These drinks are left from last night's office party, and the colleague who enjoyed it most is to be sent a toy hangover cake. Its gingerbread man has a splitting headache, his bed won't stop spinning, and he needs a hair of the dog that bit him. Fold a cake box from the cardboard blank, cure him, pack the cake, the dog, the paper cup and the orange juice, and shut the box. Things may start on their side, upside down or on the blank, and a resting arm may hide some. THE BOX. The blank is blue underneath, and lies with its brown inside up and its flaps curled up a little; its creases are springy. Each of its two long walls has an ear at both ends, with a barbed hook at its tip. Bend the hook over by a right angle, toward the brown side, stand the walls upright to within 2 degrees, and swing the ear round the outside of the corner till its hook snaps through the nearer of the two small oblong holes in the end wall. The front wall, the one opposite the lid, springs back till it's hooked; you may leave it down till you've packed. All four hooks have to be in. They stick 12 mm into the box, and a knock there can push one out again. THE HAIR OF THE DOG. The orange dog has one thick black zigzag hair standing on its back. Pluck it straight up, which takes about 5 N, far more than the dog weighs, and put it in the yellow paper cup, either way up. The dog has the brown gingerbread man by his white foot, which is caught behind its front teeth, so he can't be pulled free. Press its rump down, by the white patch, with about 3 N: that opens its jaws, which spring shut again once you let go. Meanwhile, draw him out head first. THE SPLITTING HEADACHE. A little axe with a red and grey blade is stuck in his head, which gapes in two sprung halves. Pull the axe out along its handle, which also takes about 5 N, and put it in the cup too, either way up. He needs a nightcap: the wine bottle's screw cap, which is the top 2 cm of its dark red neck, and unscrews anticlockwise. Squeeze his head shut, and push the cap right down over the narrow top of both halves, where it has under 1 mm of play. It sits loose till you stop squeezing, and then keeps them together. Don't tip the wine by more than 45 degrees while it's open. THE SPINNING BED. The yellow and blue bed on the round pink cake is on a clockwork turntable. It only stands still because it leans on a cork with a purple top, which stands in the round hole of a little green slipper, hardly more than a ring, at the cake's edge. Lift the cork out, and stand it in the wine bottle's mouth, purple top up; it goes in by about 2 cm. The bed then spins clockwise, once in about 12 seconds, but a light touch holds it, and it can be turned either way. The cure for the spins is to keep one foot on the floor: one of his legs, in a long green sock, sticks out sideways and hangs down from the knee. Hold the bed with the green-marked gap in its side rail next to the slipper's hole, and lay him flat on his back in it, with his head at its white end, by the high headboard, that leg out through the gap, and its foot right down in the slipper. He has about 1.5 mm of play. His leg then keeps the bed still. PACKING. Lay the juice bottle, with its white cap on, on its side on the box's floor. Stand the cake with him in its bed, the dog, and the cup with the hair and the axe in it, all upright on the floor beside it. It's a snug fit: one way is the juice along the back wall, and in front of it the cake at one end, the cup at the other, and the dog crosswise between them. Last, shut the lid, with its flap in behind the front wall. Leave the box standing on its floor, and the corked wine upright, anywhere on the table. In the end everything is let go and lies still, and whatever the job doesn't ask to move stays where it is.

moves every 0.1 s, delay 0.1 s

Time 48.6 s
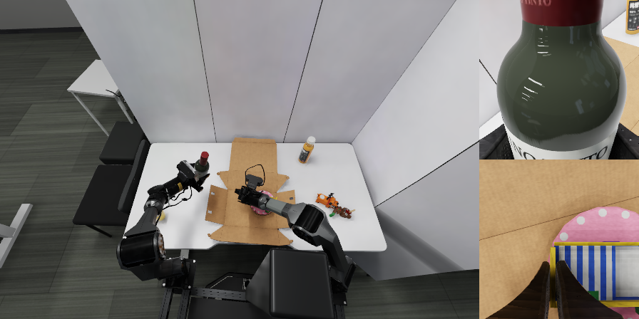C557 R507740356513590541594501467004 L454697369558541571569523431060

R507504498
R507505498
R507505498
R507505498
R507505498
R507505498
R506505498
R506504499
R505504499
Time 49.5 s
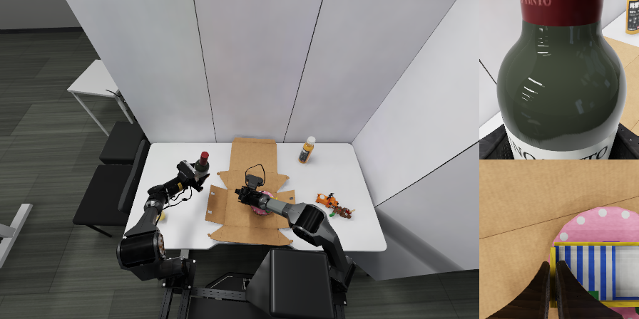C557 R508740356513591540594501467004 L454697369558541571569523431060

R505504499
R505504499
R505504499
R505504499
R505504499
R505504499
R504503499
R504503499
R503503498
R503503498
R503503498
R503503498
R503503498
R503503499
R503503499
R502503499
R502503499
R503503499
R502504498499501499517
R502505498499501499517
R500490493499501500513
R492472488
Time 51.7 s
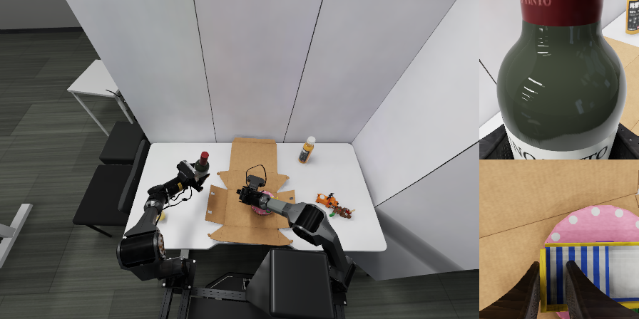C557 R510742356516591539594499465019 L454697369558541571569523431060

R491472488
R489463488501500507506
R486455489501500512506
R485449489501500516500
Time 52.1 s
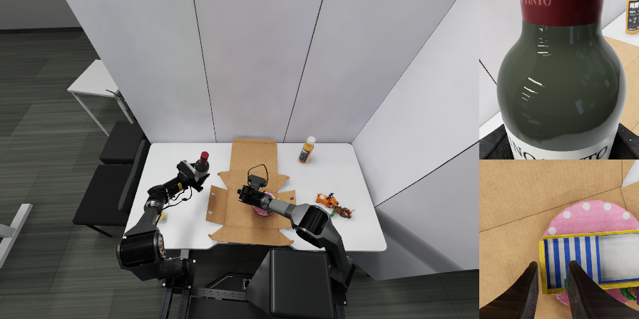C557 R511735352516592537592499461023 L454697369558541571569523431060

R485448487500500518507
R487450487500501518507
R487452487500501518500
R489452488500501519507
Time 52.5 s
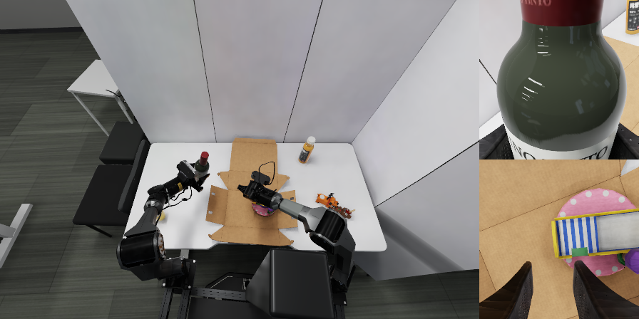C557 R508720348502593536589514458031 L454697369558541571569523431060

R491450487500501519507
R491451487501501519500
R492450486501501519507
R493449485501500519507
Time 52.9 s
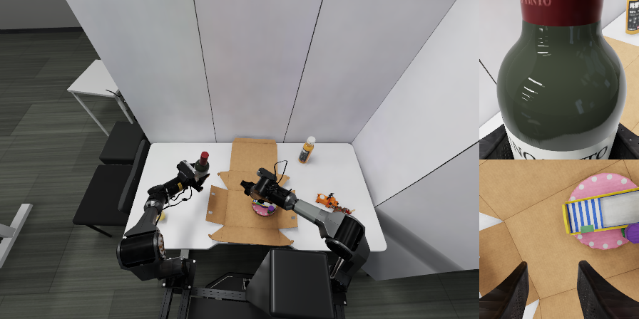C557 R507707344487593535584529453038 L454697369558541571569523431060

R493449485501500520500
R494449484501500520507 L508504497501502502490
R495449483502500520507 L515508494502505503490
R496448483502499520500 L520512491502507504490
